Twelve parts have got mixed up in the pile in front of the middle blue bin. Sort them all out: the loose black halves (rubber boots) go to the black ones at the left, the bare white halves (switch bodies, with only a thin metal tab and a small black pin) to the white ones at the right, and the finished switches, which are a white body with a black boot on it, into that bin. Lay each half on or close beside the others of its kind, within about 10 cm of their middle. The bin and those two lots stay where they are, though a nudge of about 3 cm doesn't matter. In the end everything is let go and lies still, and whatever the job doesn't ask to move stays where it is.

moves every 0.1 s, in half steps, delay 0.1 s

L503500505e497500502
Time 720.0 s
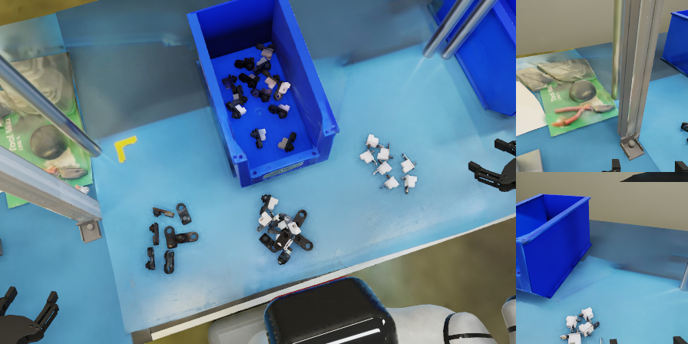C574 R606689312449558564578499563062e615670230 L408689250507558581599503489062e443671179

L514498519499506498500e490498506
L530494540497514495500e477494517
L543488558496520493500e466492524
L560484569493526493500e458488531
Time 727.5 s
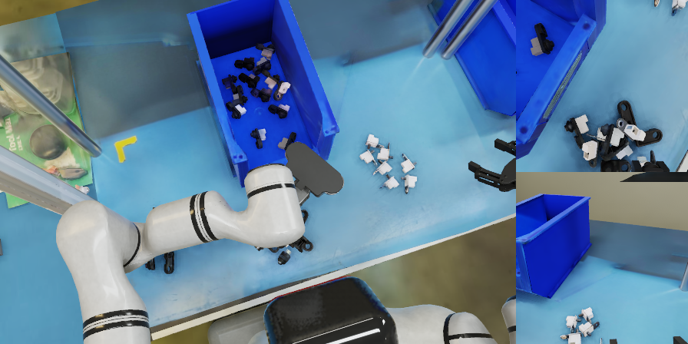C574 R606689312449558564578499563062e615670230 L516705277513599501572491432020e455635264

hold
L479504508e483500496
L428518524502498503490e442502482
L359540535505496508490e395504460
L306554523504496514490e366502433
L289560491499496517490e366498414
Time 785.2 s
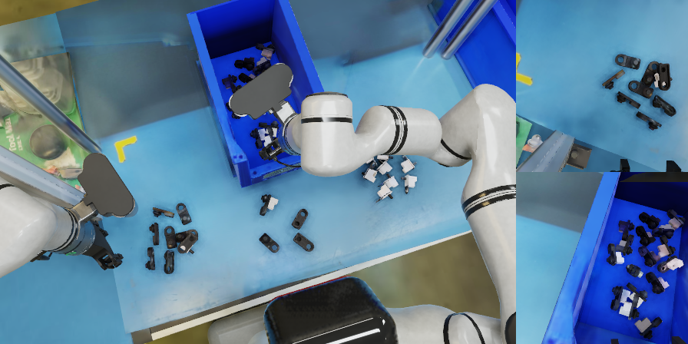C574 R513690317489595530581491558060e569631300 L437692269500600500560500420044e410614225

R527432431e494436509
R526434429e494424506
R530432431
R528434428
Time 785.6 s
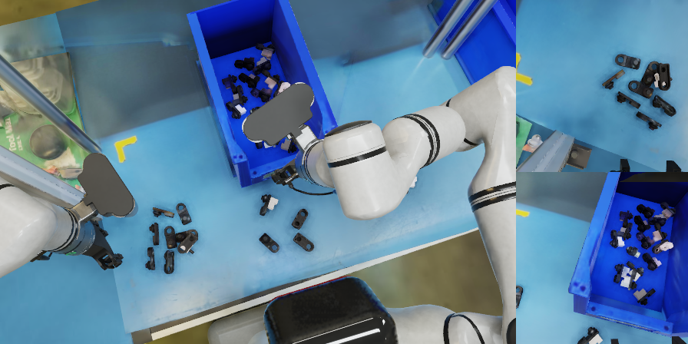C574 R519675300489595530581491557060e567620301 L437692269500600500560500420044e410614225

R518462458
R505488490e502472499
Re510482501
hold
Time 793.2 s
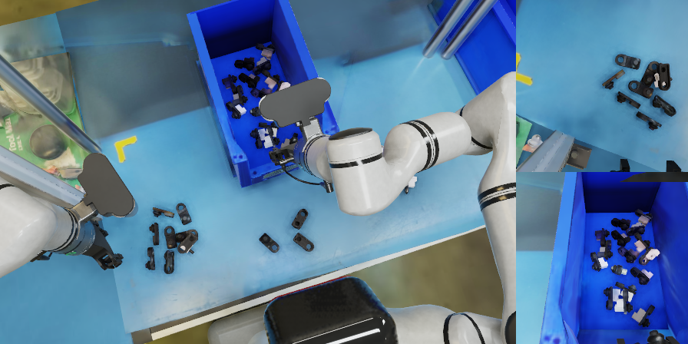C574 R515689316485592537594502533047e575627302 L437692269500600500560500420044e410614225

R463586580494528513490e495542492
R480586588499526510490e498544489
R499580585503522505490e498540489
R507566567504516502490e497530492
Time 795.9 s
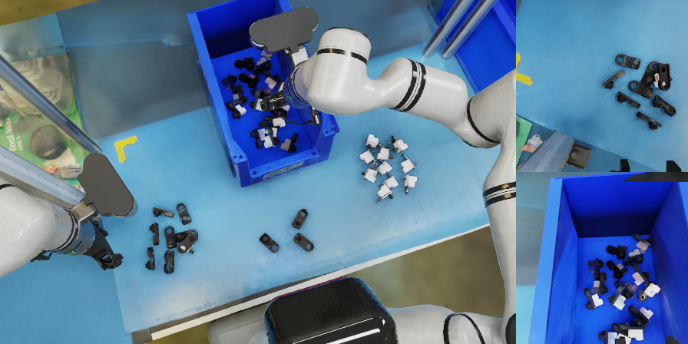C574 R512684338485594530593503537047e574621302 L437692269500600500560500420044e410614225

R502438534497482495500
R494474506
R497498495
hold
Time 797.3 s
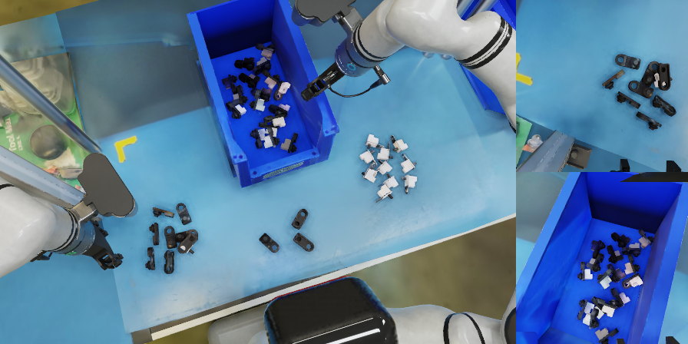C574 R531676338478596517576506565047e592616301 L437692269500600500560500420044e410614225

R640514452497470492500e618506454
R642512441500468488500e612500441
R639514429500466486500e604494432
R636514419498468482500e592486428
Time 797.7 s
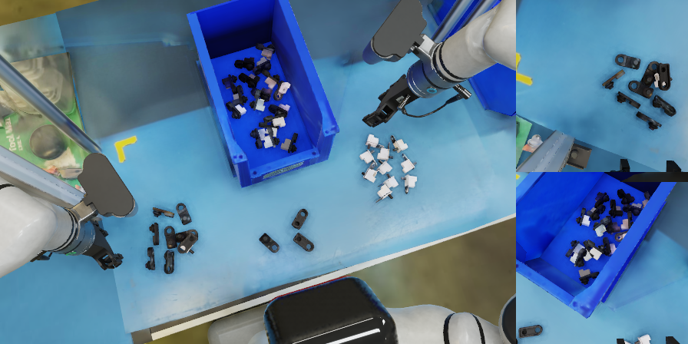C574 R558678327480597511556502583047e614617291 L437692269500600500560500420044e410614225

R627514413496468479500e577478428
R613512413493468478500e561474431
R598510415492472479500e547472440
R579508427493478481500e535474450
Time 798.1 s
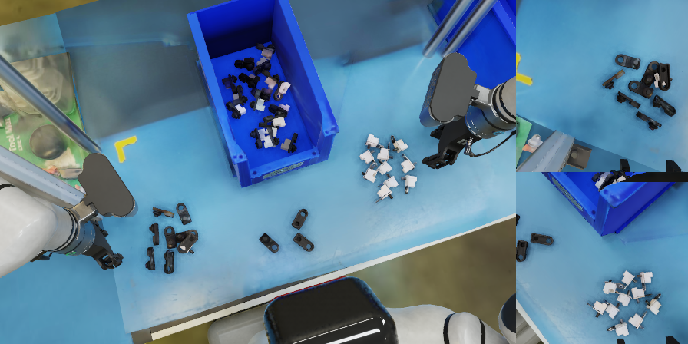C574 R581681309491600505534498594047e629614278 L437692269500600500560500420044e410614225

R559504444493484485500e522478463
R535502466495490492500e512486478
R515500486498496497500e504494491
R505500497
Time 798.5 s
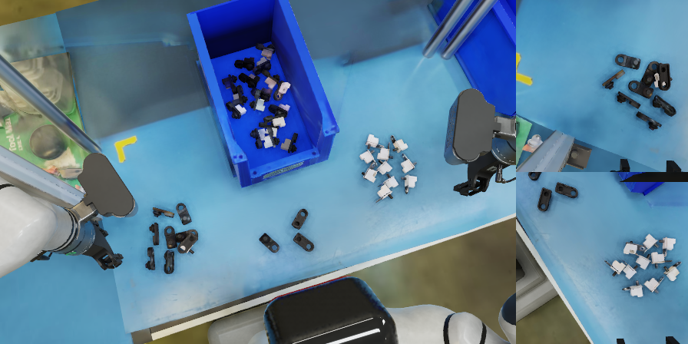C574 R591682300499600500523500597047e633610271 L437692269500600500560500420044e410614225

hold
hold
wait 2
L503504498e500504504
L508516495498498504500e503516512
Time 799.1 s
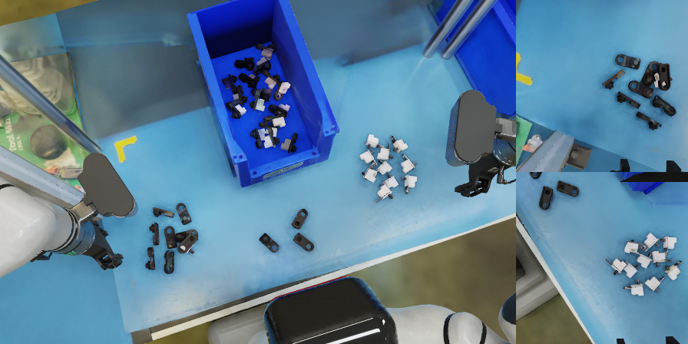C574 R591682299499600500523500597047e633610271 L437692269500600500560500420044e410615225

L520532490495494508500e508534528
L533544489494494509500e515550538
L545550493496496509500e522562546
L553552497502494511500e531570549
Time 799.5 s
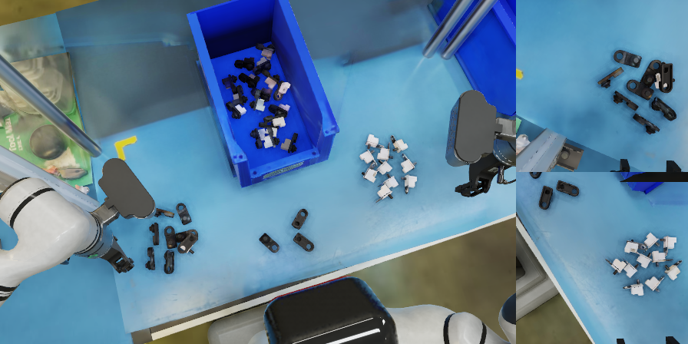C574 R591682299500600500523500597047e633610271 L440699267494600497564501423044e412622230

L563548503505494508500e538574549
L570542506509492506500e547572548
L575534510512492504500e551568544
L574526512515494502500e552562538
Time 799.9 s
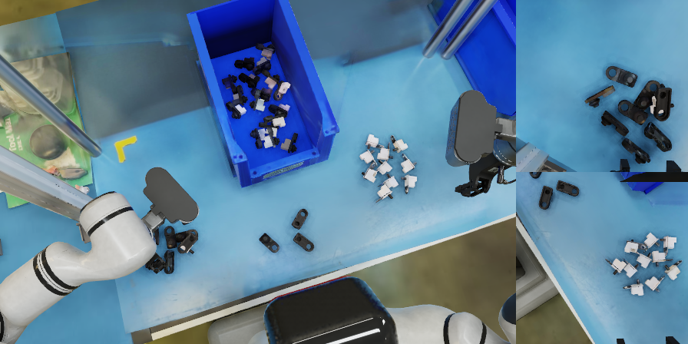C574 R591682299500600500523500597047e633610271 L452708268488599501570510429044e419635239

L570518513516494499500e547552530
L555512508512494497500e539538520
L535506504508498497500e524522511
L515502502e510510505
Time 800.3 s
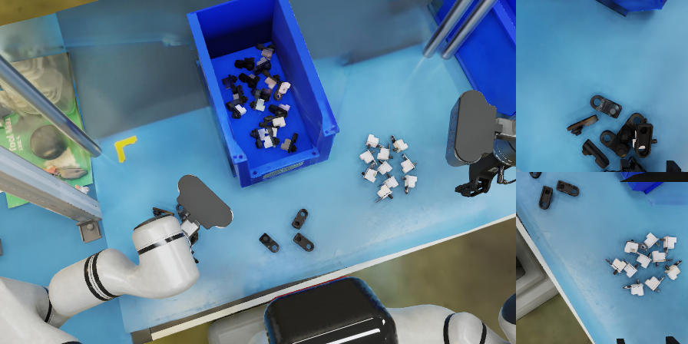C574 R591682299500600500523500597047e633610271 L464711270488599510574516434044e428645244

L506500501
hold
hold
hold
L505506508500500500489
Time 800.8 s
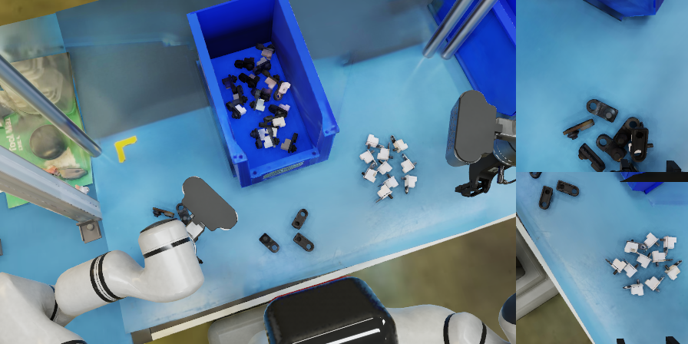C574 R591682299500600500523500597047e633610271 L465711270488599511573516434044e429646245

L511512517501498502489
L511510514500500500492
L513510513e502478515
L512516516501500502500e503476517
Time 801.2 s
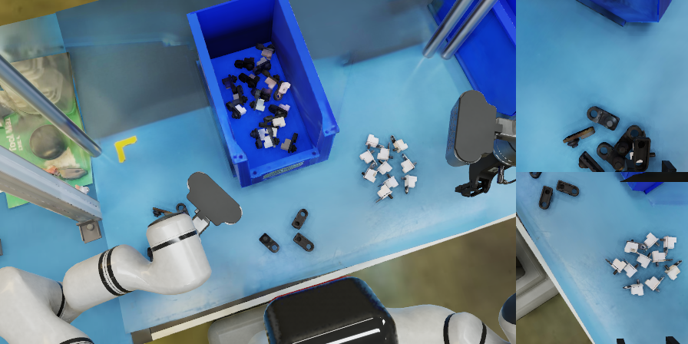C574 R591682299500600500523500597047e633610271 L467714273488599511573516434033e431646247

L507508515
L506512513
L505522511
L504516507
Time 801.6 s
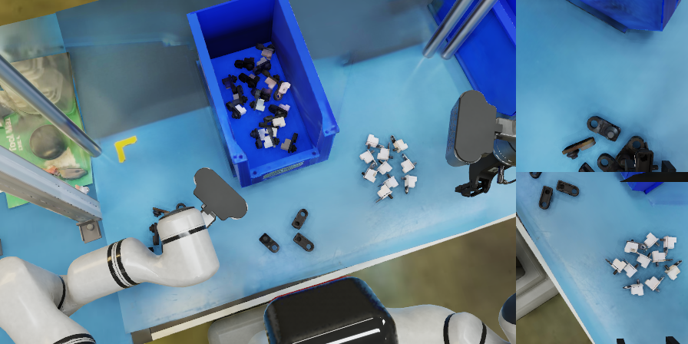C574 R591682299500600500523500597047e633610271 L468716276486598512573518435033e431644249

L501518502
L497524502
L496524500
L498514501500498500492
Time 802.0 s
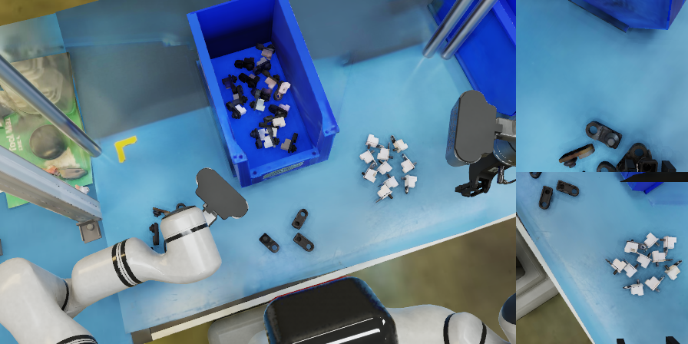C574 R591682299500600500523500597047e633610271 L468720277486598512573518434033e431645248

L500508500500498500492
L502506499500500500469
L500506500500500500473
L500502500500500500481
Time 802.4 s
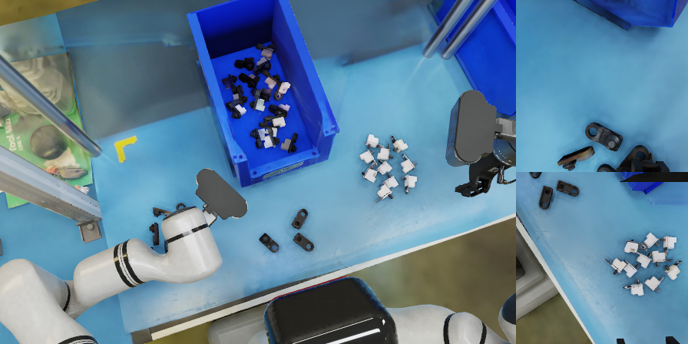C574 R591682299500600500523500597047e633610271 L468721277486598512574518435019e432646247

L502500499500500500481
L502482496500500500481
L506464494
L500432500
L495408503
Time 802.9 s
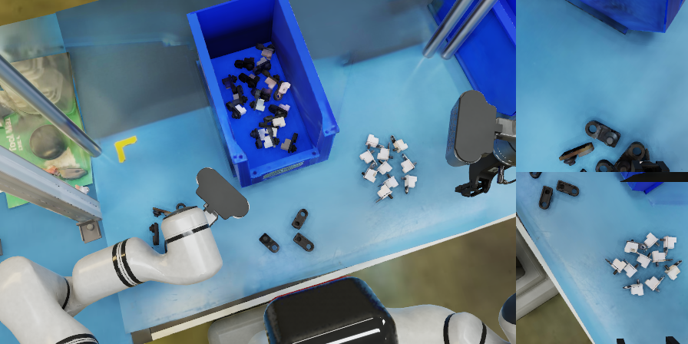C574 R591682299500600500523500597047e633610271 L469716276487598512574518435019e432644249

L492440505e492448517
L494482502e493470507
hold
hold
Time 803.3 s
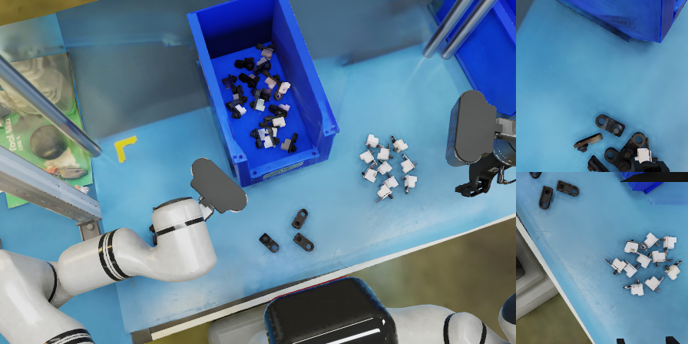C574 R591682299500600500523500597047e633610271 L468707277486598512573518435019e431637252

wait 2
L496504500e494500494
L480514506499502498490e479500482
L458524512498506497490e460502463
L434530515498506497490e448500448
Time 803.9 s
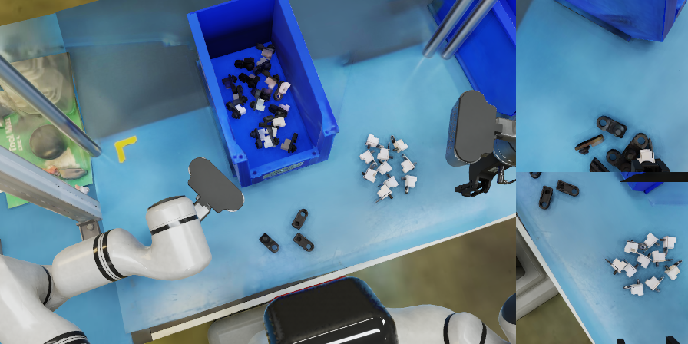C574 R591682299500600500523500597047e633610271 L466708278488599512572517433019e428636249

L419534513501506497490e444496438
L406536512501506502490e447494431
L404532506502506503490e456492438
L417524500503504505490e466492446
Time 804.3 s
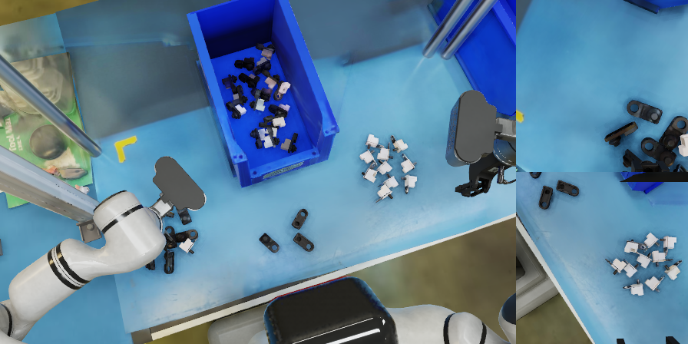C574 R591682299500600500523500597047e633610271 L450715281490599513567516428019e419636238

L443516496500502504490e480494465
L476506499e491498486
L496502500
hold
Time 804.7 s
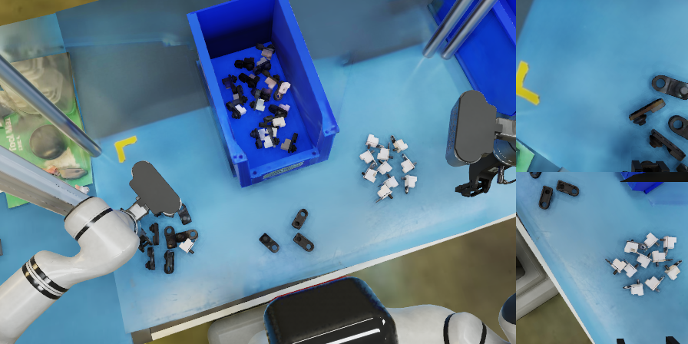C574 R591682299500600500523500597047e633610271 L441718280488598514565518427019e415635232

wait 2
L500512500
L500524500
L501530497
L502530499
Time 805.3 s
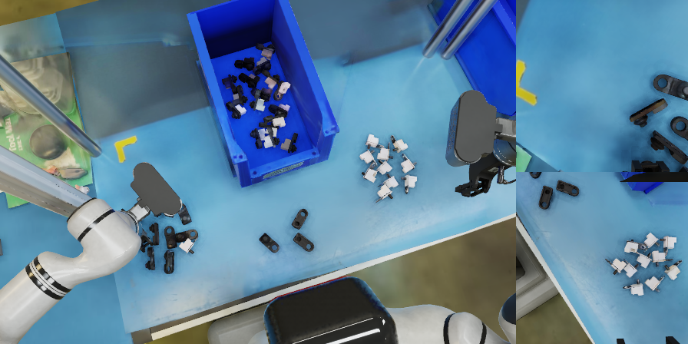C574 R591682299500600500523500597047e633610271 L441721281488598514565518427019e415636231

L502520499500500500514
L502508499500500500511
L500502500500500500509
L500500500
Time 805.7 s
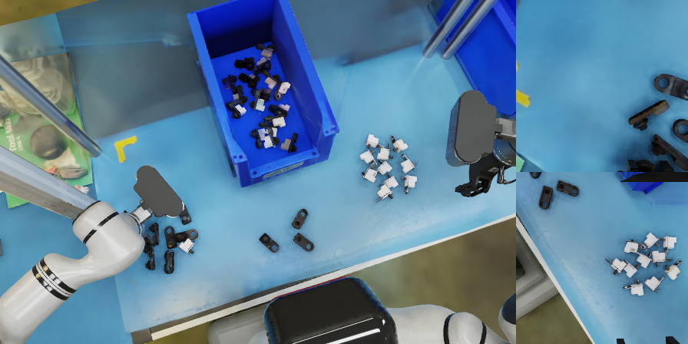C574 R591682299500600500523500597047e633610271 L441724281488598514565519427029e416638231

L500474500
L500450500
L526434500500516496507
L551432494497532492507
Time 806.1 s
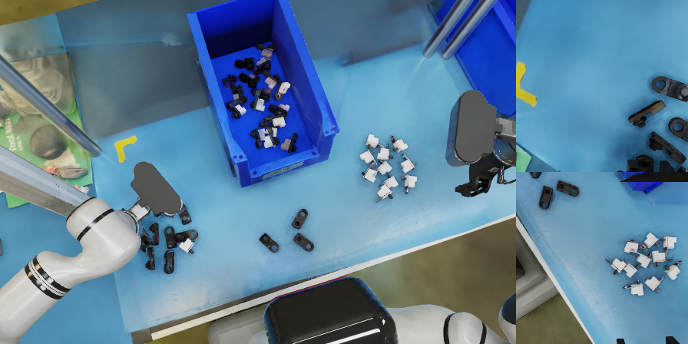C574 R591682299500600500523500597047e633610271 L442717280489598514564518425030e415635232

L570434494498538489500
L574440494496538490500
L546466497497524495500
L514488500499506498500
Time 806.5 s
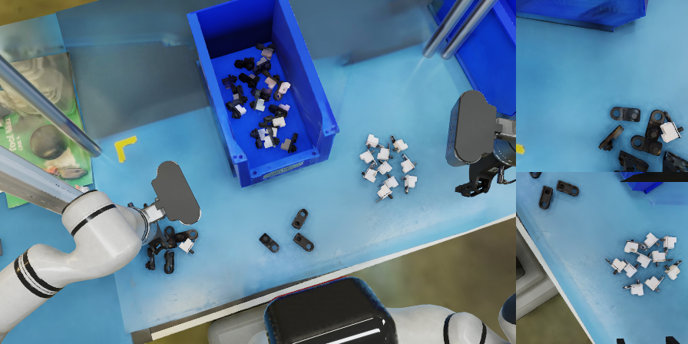C574 R591682299500600500523500597047e633610271 L455705279499599513545512411035e415629236

hold
hold
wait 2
L500500500500502500500e499500498
L500502500501510502500e500502500
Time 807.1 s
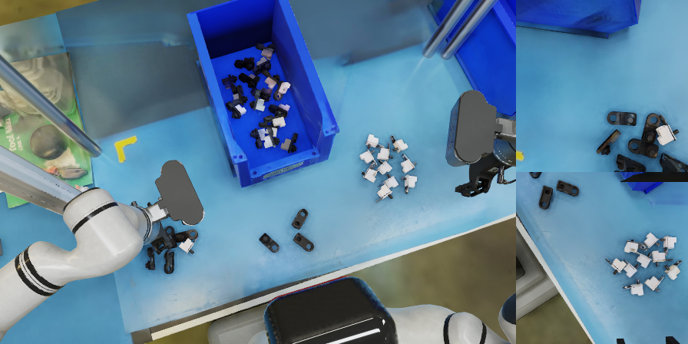C574 R591682299500600500523500597047e633610271 L456705279500599513544512411035e416628237

L500504500499518503500e501506502
L503508501497524502500e505508504
L503510501495530503500e507510507
L504510500495536503500e507512507
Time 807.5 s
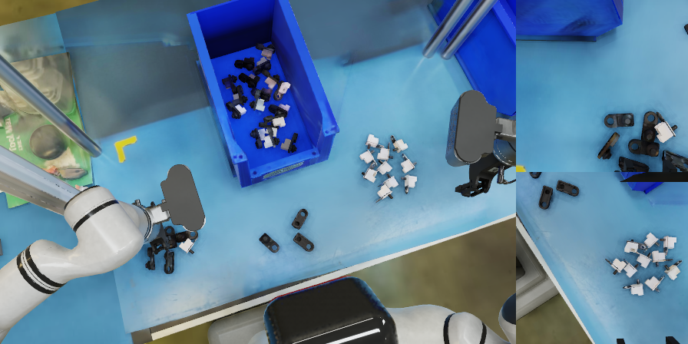C574 R591682299500600500523500597047e633610271 L456705279500599512530511405035e416629237

L506512498495542503500e508514509
L506514498495544503500e508516509
L506514498495546503500e511516510
L506514498495546503500e511516510
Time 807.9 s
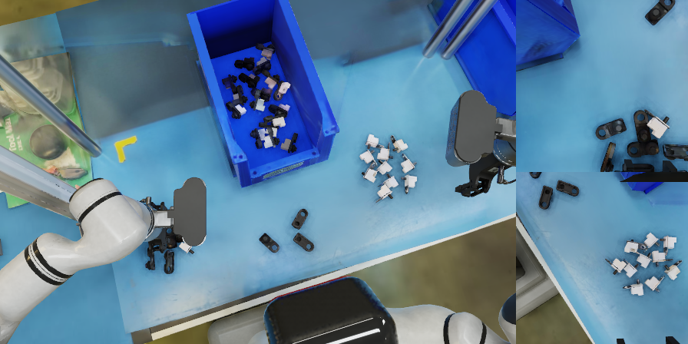C574 R591682299500600500523500597047e633610271 L457708279500600508498508400035e418632239

L508514497494546502500e512516511
L508514497494546502500e512514511
L508514497494542502500e512512511
L507512496494538502500e511512510
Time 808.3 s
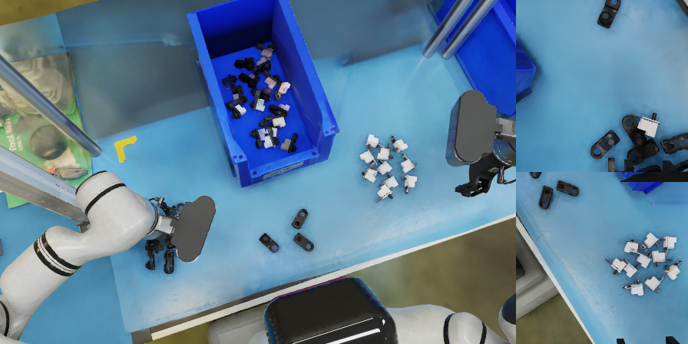C574 R591682299500600500523500597047e633610271 L458711279500600504465504406035e420635240

L507510496496534500500e510512508
L505510497496528500500e509510506
L504508500498520501500e506506506
L502504499498512501500e504504502
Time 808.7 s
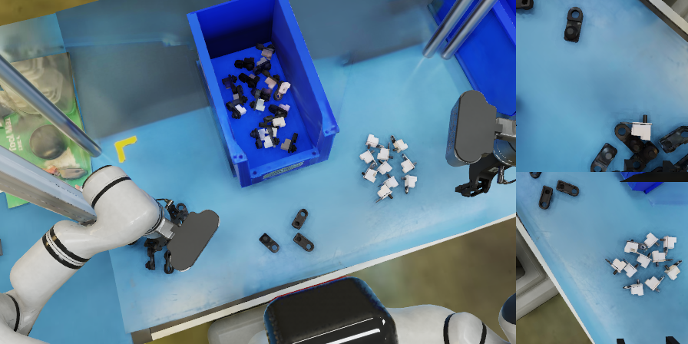C574 R591682299500600500523500597047e633610271 L459712278500600500445500417035e421636242

Le501502502
hold
hold
hold
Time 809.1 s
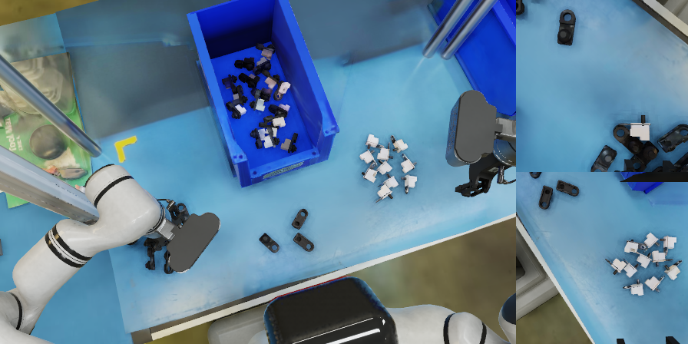C574 R591682299500600500523500597047e633610271 L459713278500600500442500419035e422637242

hold
L510508494
L517514489
L514512489
L512514490
L514518489
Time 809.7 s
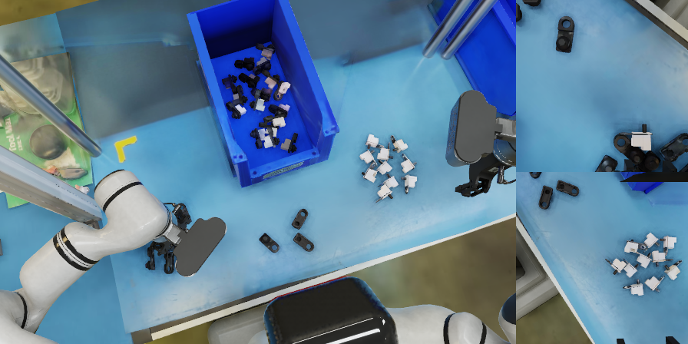C574 R591682299500600500523500597047e633610271 L462715276500600500441500419035e423639242

L512514490
L508516495
L507524493
L507518493
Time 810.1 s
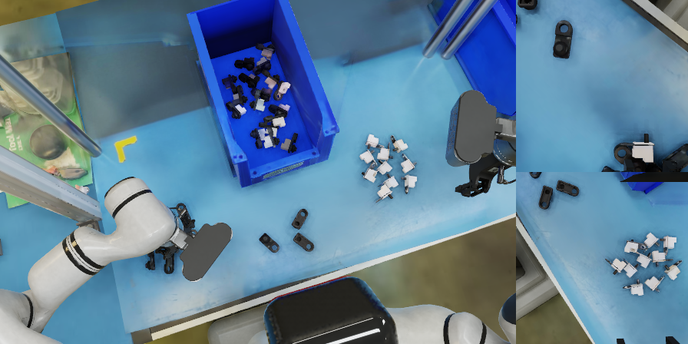C574 R591682299500600500523500597047e633610271 L464718275500600500441500419035e423641242

L505518497
L500524500
L499526498
L500516500500500500493
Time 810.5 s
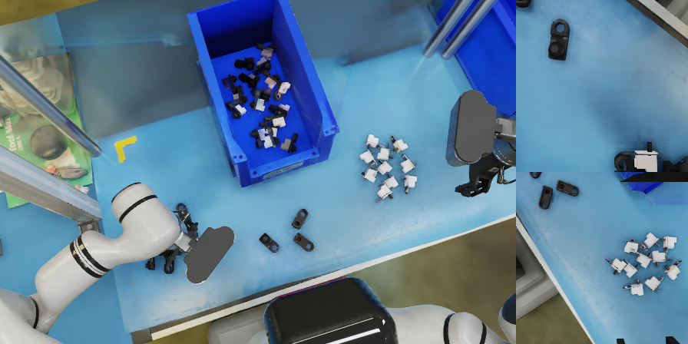C574 R591682299500600500523500597047e633610271 L464722274500600500441500419035e424643241

L502508499500500500493
L502504499500500500466
L499504498500500500470
L499502498500498500479
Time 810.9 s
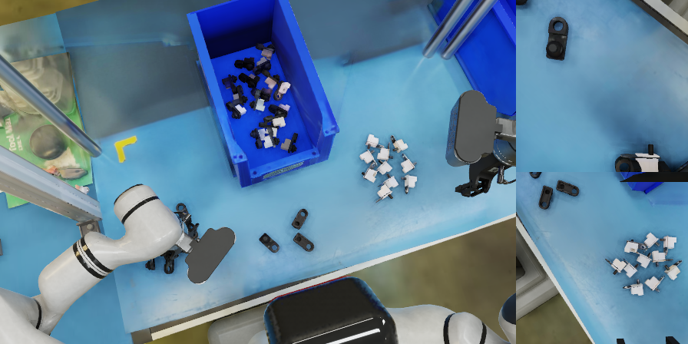C574 R591682299500600500523500597047e633610271 L464724274500600500441500419022e424644241

L499500498500498500479
L499476498500500500479
L499452498
L497420502
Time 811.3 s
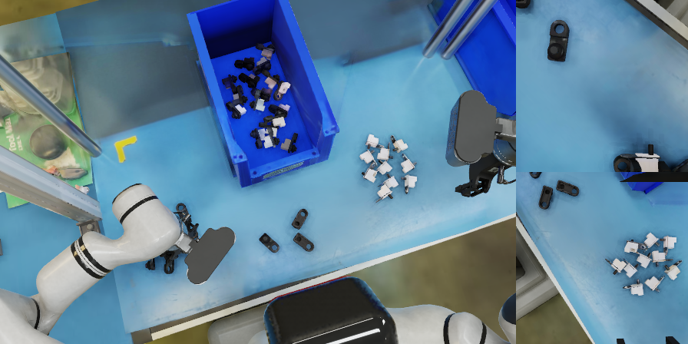C574 R591682299500600500523500597047e633610271 L465719274500600500442500419022e424641242

L496400500
L497436502
L496480500
L496500498
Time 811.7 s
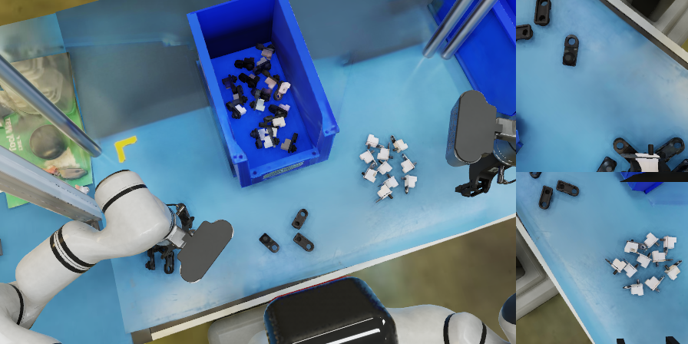C574 R591682299500600500523500597047e633610271 L465707275500600500441500419022e423635244

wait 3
L503502501500496500490e501500502
L516506507499488498490e508504509
L534512516500480496490e520508521
L551520525500472496490e533512529
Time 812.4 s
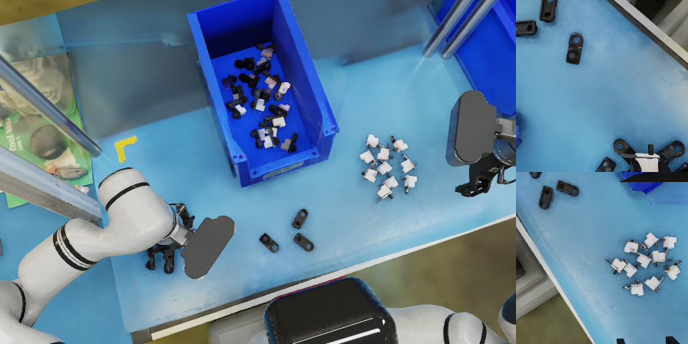C574 R591682299500600500523500597047e633610271 L466707275500600499447500415022e424635246

L562524527500466496490e542512537
L571528526499462498490e552514541
L574530524499460498490e557514542
L575532521500462500490e559512538
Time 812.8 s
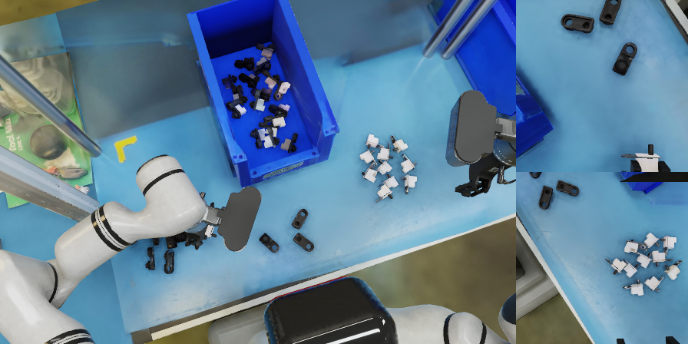C574 R591682299500600500523500597047e633610271 L478713280502600499473500404022e433637252

L568532518501464502490e559510534
L562528515501468502490e556510529
L552524512501472502490e550508523
L539520506501480502490e538506516
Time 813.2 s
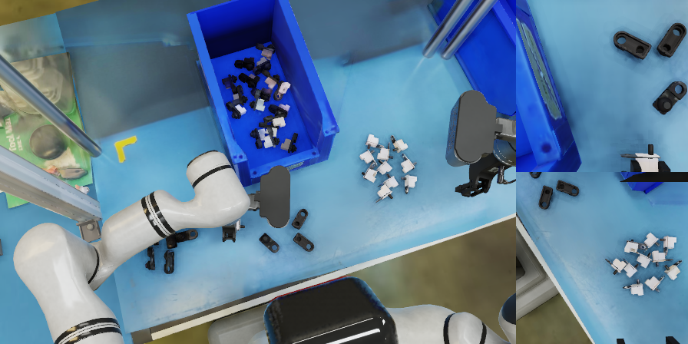C574 R591682299500600500523500597047e633610271 L491719284501600500503500400022e444639259

L525512503501490502490e525504510
L511504503e512500504
L503502501
L502502499
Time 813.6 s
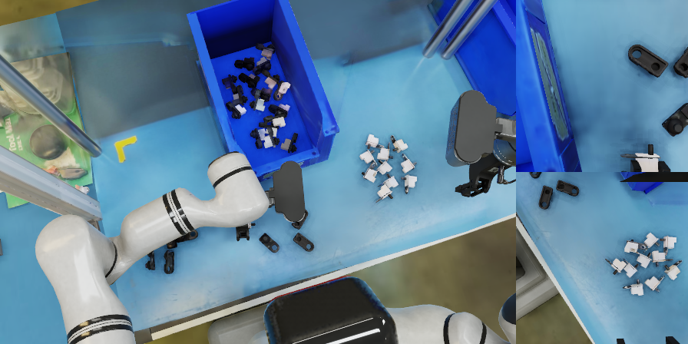C574 R591682299500600500523500597047e633610271 L494721285500600500507500400022e448640261

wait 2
L500508500
L500518500
L502514499499500498514
L502508499499500498511
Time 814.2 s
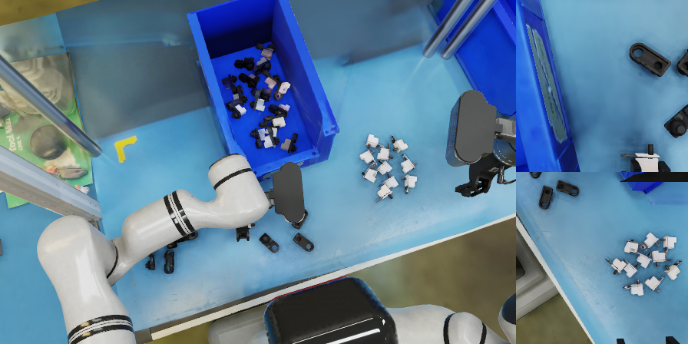C574 R591682299500600500523500597047e633610271 L494723285500600500507500400022e448641260

L502502499500500500509
L502498499
L500474500
L500450500
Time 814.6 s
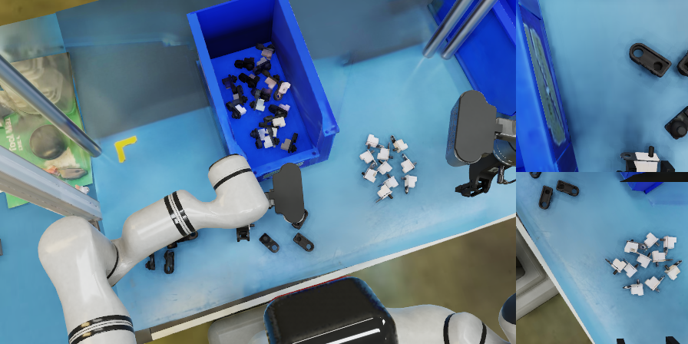C574 R591682299500600500523500597047e633610271 L494722284500600500507500400031e449640261

L528434499503484501500
L551430494506468501500
L575434488507466500500
L578442484506466501500
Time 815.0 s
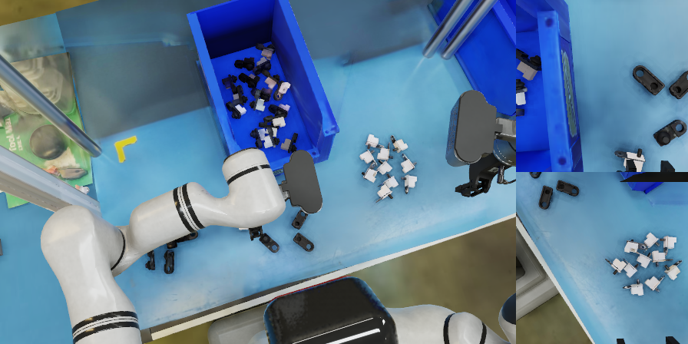C574 R591682299500600500523500597047e633610271 L501710284500600503524503403031e453635264

L550468490503482501500
L516492495
hold
hold
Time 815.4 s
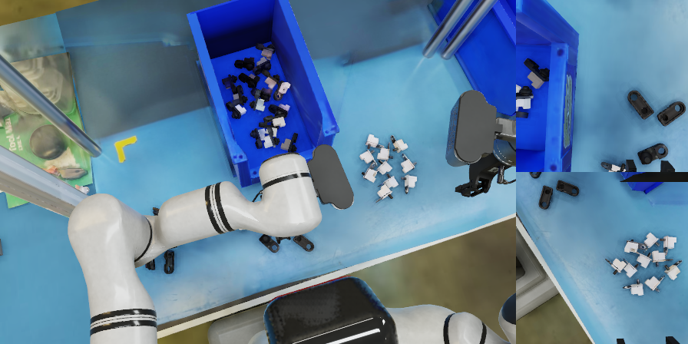C574 R591682299500600500523500597047e633610271 L509704283499600504535505407031e461632266

hold
L503502501500496500500e504504500
L511510503503486501500e516512499
L523518502503472501500e529524498
L531526500506462501500e542536495
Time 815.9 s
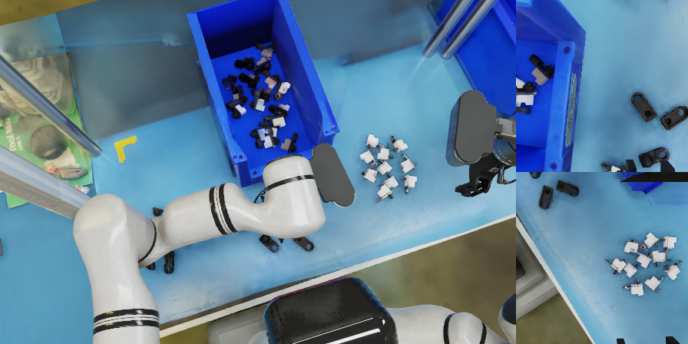C574 R591682299500600500523500597047e633610271 L510705283498600506543506410031e463634266

L537530495507454500500e551542491
L540532489507452500500e554544488
L537530488506454501500e554542485
L534528486506460501500e550536482
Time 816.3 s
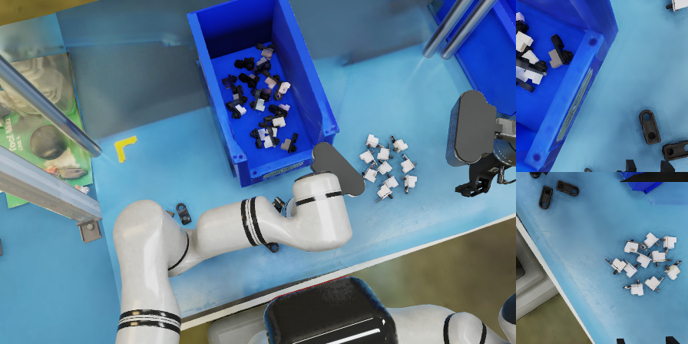C574 R591682299500600500523500597047e633610271 L516711283495599510571511431031e472641265

L528522485506468501500e538528485
L518512487503480501500e524518490
L508504495502494499500e508508495
hold
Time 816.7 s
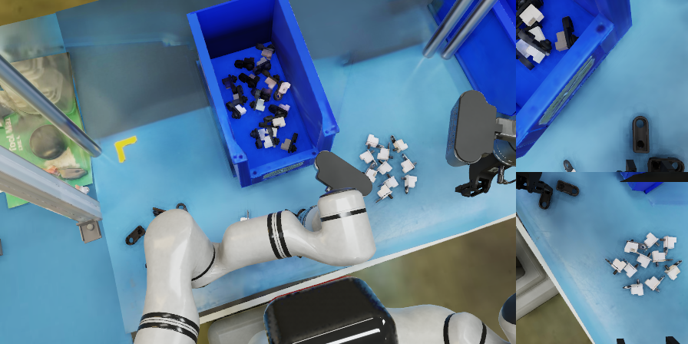C574 R591682299500600500523500597047e633610271 L521715281492599512584513447031e479646262

hold
hold
hold
L504506510
L509512518
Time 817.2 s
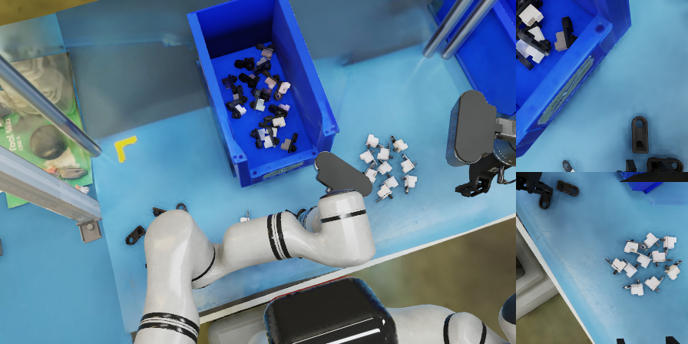C574 R591682299500600500523500597047e633610271 L521715281492599512584513447031e479646262

L511516521
L512518519499502498500e500472512
L507522515e494470513
L503520517
